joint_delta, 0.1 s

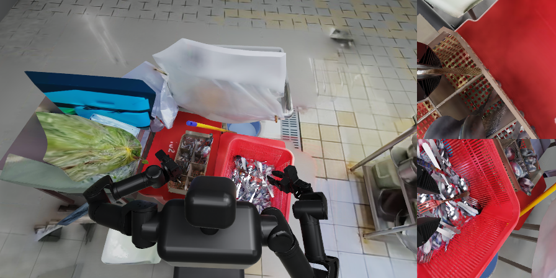R joints 39 -32 -39 -147 -16 53 55, 319 -322 254, 58 48 -66, 64 -77 0, 31. L joints -36 63 -62 -131 146 -15 85, 319 199 151, 3 -4 -100, 67 -74 5, 8. Camera -113 2 1386, 50 2 -87, 4 -100 0

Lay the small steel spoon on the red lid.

R500500500500500500500501 L491503490498502498497492
